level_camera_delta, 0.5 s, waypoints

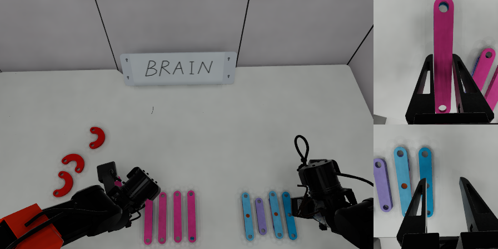R 286 764 203, -1 91 42, 100 0 3, 36. L -177 788 212, -14 88 44, 95 0 30, 20. Camera 847, -1 87 48, 100 1 0

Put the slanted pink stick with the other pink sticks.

R500500500500500500501 L563525461499531502488
